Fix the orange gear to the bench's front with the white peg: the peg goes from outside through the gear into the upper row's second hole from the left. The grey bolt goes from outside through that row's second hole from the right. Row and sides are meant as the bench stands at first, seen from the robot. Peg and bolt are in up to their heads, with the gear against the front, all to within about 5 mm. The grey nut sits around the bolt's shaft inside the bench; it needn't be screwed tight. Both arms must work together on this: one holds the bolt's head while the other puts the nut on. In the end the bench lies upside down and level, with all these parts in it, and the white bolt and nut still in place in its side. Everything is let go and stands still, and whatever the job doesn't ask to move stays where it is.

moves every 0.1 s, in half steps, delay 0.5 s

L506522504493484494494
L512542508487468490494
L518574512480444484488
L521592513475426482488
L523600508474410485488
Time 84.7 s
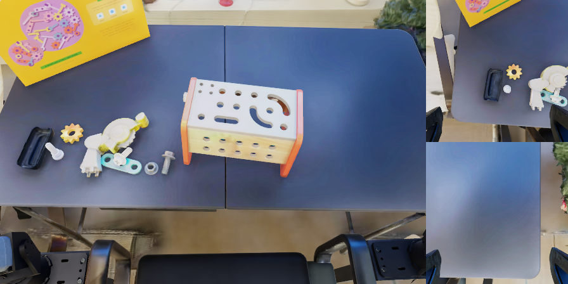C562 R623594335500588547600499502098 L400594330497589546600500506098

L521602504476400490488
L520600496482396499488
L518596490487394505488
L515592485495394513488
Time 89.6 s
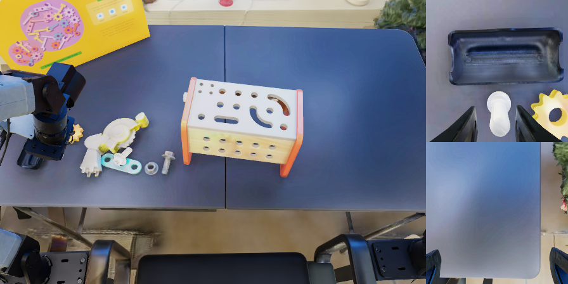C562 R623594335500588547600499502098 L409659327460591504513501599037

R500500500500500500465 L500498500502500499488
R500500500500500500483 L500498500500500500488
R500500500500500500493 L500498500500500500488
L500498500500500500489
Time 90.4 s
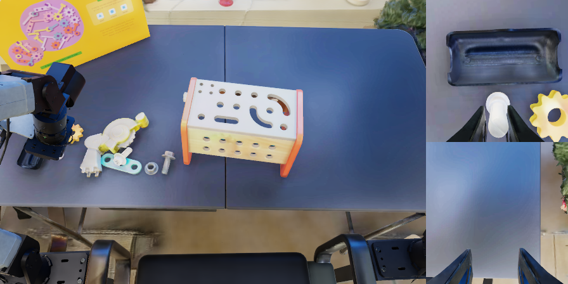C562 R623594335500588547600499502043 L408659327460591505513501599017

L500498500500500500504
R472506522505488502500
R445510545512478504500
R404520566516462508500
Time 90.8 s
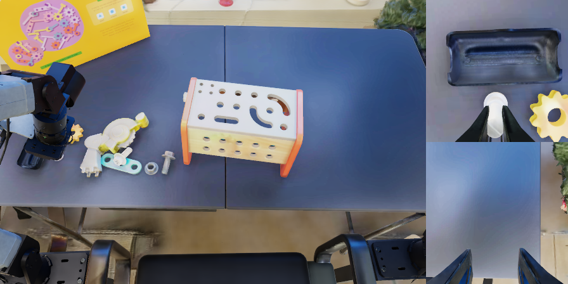C562 R623594335500589547600499502043 L408659327460591505513501599012

R378528571518454512500
R353532564518448516500 L507478497
R340532552518444518500 L512456493
R329530532517442521500 L528428495507500495500
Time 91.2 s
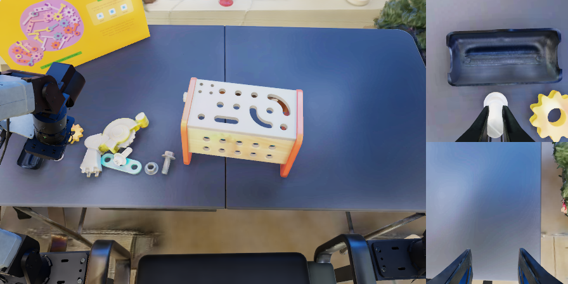C562 R621594338498587549600499505043 L408659327460591505513501599012

R325530517515442520500 L542408506514502492500
R324532493513442521500 L573410515522506480500
R324532478513442521500 L595420519524510470500
R328532457510442520500 L628434520529518455500
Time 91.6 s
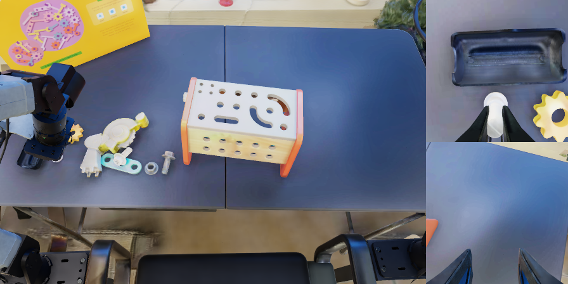C562 R602597351481579559595500531043 L408659325459591502513504599012

R331530443510440520500 L649444520531524444500
R337530425508440520500 L665444511528530436500
R344530411508440520500 L670438503525534431500
R354530394508442518500 L670428487521540431500
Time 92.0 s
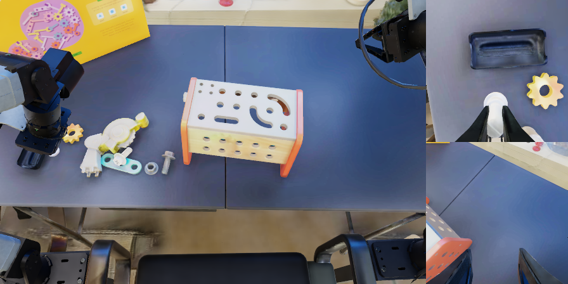C562 R569601355452566558578502562043 L416644325464593509518497598012

R362528382508442518500 L669420473518544430500
R377528372506442519500 L662410458515546431500
R387528365505444517500 L656402443511550433500
R400532379504450514500 L644404435509550438500
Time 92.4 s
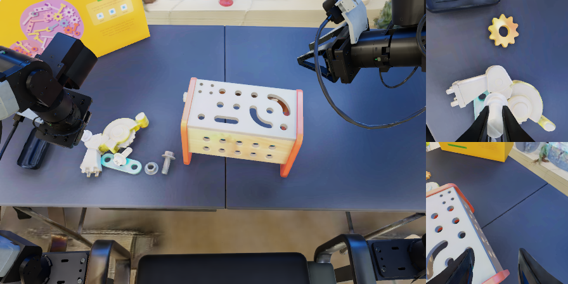C562 R544604348431555547557503582043 L435637328489596527529477593012

R406534394502458510500 L636406430508548440500
R421536429500472504500 L612426436504540453500
R431536455499482503500 L592444444500534463500
R448526480498490501500 L564470462496522476500
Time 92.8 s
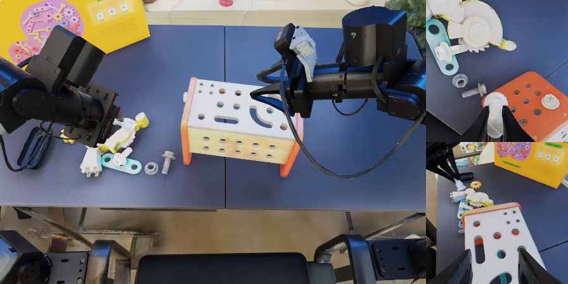C562 R520607330413543526529501596043 L459626325527588538538454580012

R459512491 L546486474495516483500
R473490498 L531494481494510490500
R482474499501500508500 L523500482493508494500
R487472499501500508500 L519502483494506496500
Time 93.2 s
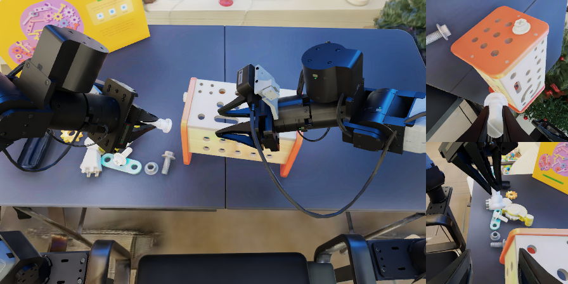C562 R504611315407537508509499600043 L478614318557574535541438567012

R488476498500500506500 L517504484494506496500
R488478498502500506500 L516504487494506496500
R488478498502500506500 L516504487494506496500
R491482499 L512504488492504497500
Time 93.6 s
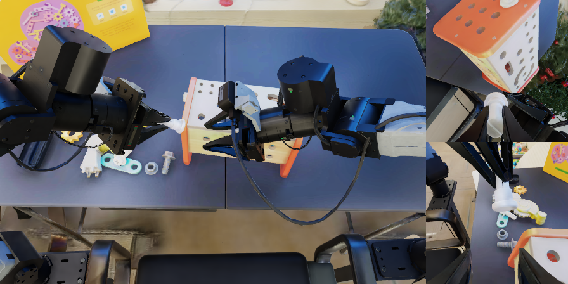C562 R500617313408539505505501600043 L483611316564570532540434563012

R494490502 L508504492495504498500
R498496501 L505502496
hold
hold
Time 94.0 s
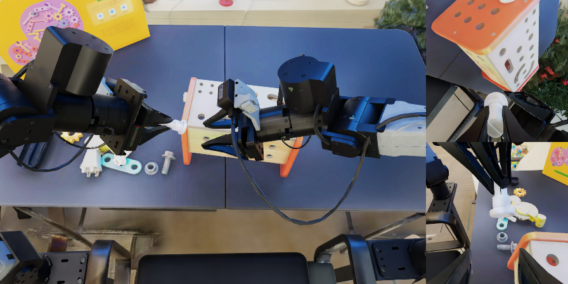C562 R499616313408538505505500600043 L484610315565569531540434563012

hold
hold
R488500503
R478498505500498496500
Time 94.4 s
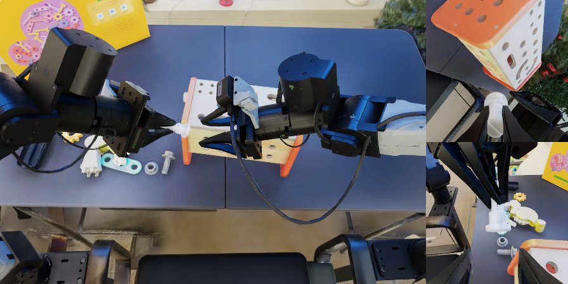C562 R498614313407536505505500600043 L485611314566569528540435564012

R477500503
R482502503
R486506502500500496500
R486510502501500493500
R486510502501500493500
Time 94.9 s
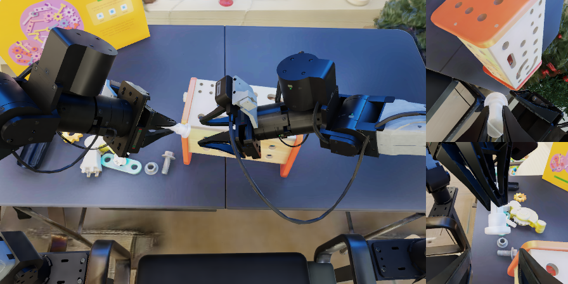C562 R497614313407536504505500600043 L486611314567569528540435564012

R490508502
R493508503
R494512502
R496512502
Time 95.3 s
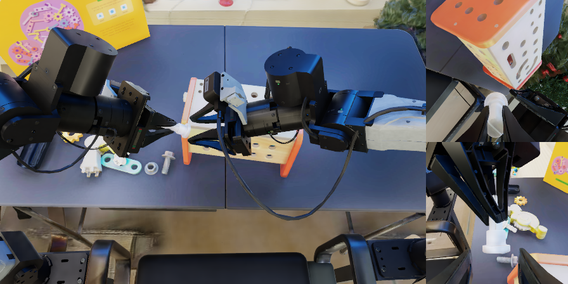C562 R493613313407537504504500600043 L486611314567569528540435564012

R500510500
R500506500
R502506499
R502506499
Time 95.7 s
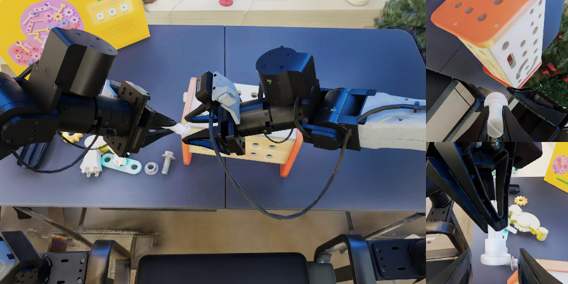C562 R491613314408538504504500600043 L486611314567569528540435564012

R502506499
R502506499
R502504499
hold
R500502500499500498460
R500502500500500500460
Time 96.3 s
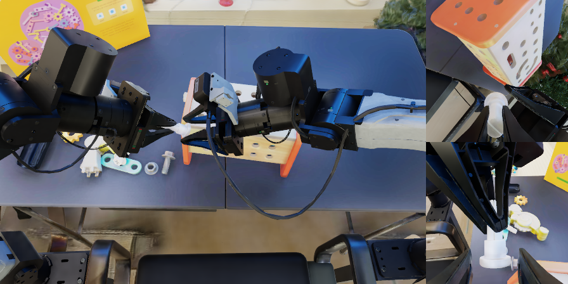C562 R490614314408539504504500600043 L486611314567569528540435564012

R500500500500500500476
R500500500500500500476
R500500500500500500476
hold
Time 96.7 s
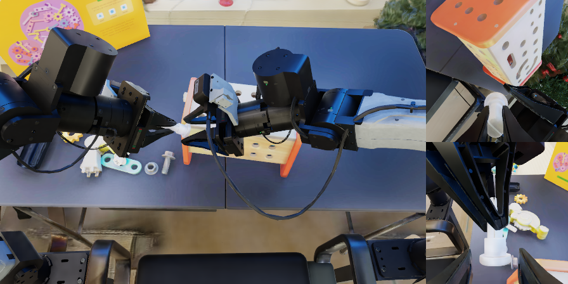C562 R491614314408539504504499600034 L486611314567569528540435564012

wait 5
L500500500500500500540
L500500500500500500540
L499500498500500500540
L499500498500498500527
L499500498500498500516
hold
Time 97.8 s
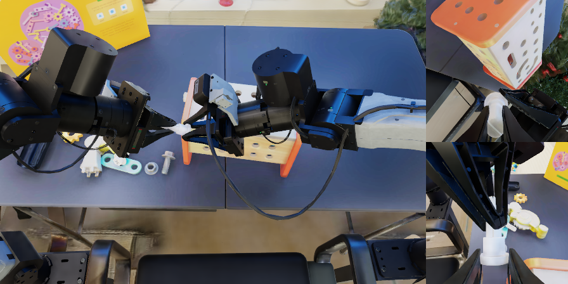C562 R491614314408540504504499600025 L486611314567569528540435564022

hold
hold
hold
L478490505
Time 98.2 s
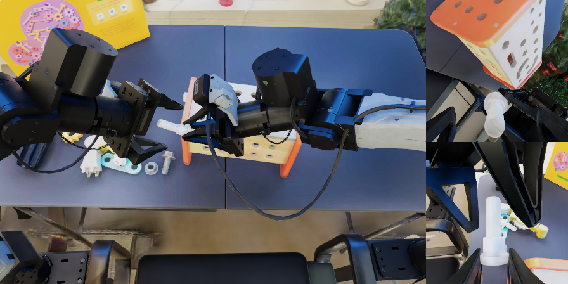C562 R491614314408540504504499600025 L486611314567569528541435564076

L457482507498498501500
L430486525497492508500
L420486542498490510500
L414504569496484517500
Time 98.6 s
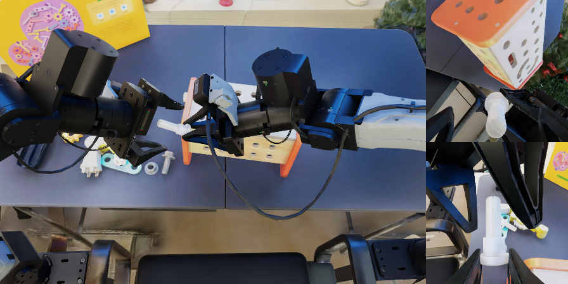C562 R491614314408540504504499600025 L486611314566569528541435564078

L413522588495480524500
L405552594488476533500
L395566596483474537500
L378566588482472540500
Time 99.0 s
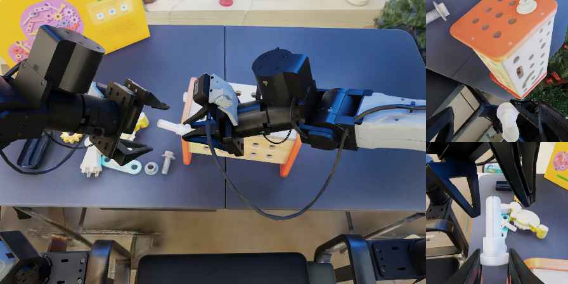C562 R491614314408540504504499600025 L477613316560574528541441569078

L369566581480472541500
L358566566477474538500
L352566555474476537500
L354568539471478534500
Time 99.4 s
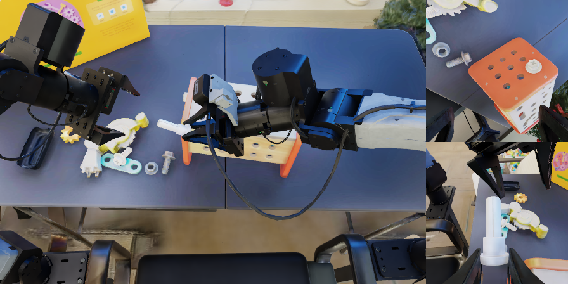C562 R491614314408540504504499600025 L461621328544585528537454580078

L358570529472482531500
L384568518476488525500
L405564512481492521500
L441548509490496513500
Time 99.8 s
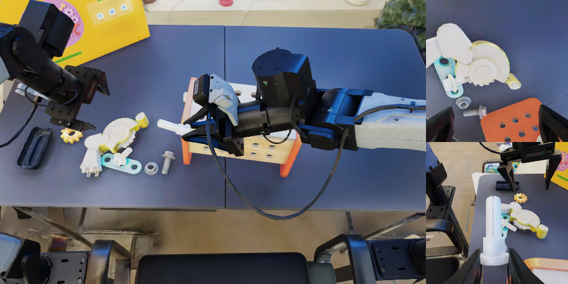C562 R491614314408540504504499600025 L440636338521596518529476593078

L464538508495498509500
L480524500495500504500
L484518494494500502500
L485512495
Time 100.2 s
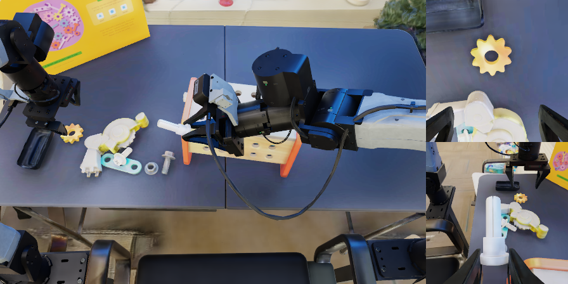C562 R491614314408540504504499600025 L418650341504600501519498598078

L486510497
L488510496
L488510496
L490508498
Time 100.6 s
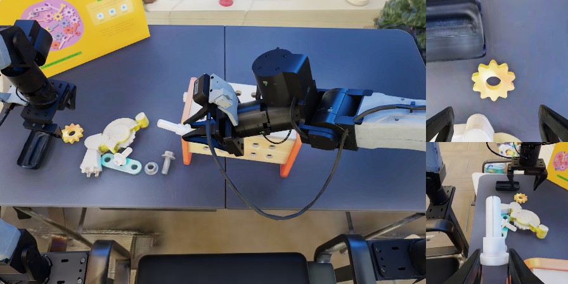C562 R491614314408540504504499600025 L415654343501600501518498598078

L493506499
L497502499
hold
hold
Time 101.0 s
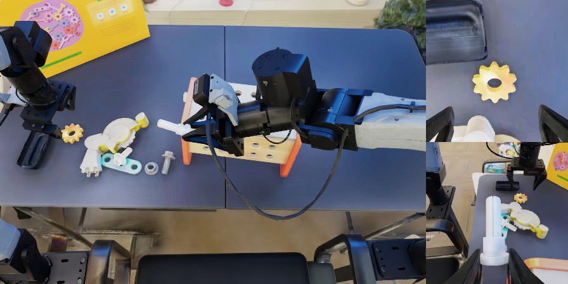C562 R491614314408540504504499600025 L415654343501600501518499598078

hold
L504512498
L506526498
L507536497
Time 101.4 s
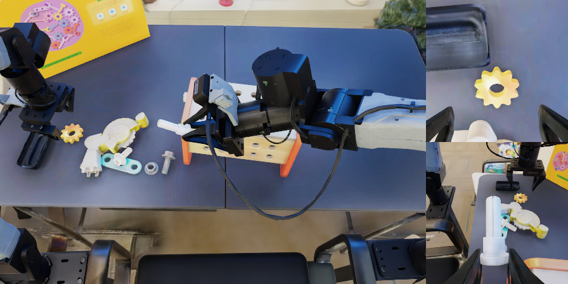C562 R491614314408540504504499600025 L413655343500600500518500598078

L508538494
L509530496
L509524496
L508518499498502501500
L507518497
L508514499
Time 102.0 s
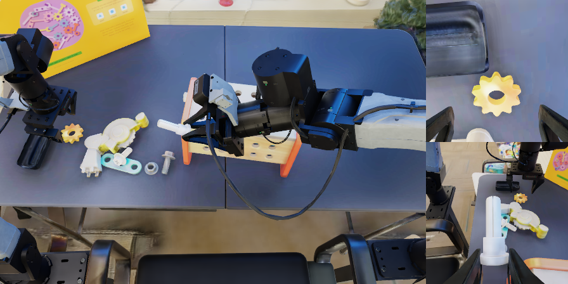C562 R491614314408540504504499600025 L413659343500600500518500598078

L508514499
L509514501
L508512499
L508510499
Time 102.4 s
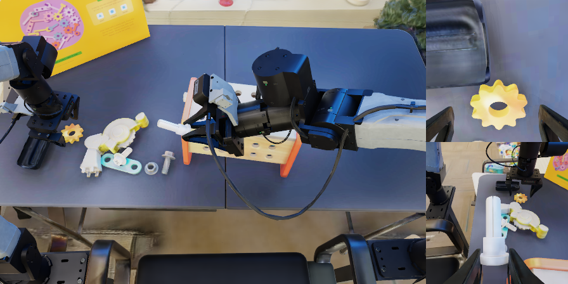C562 R491614314408540504504499600025 L413663342500600499518501598078

L508508499
L508506499
L508504499
L509502501
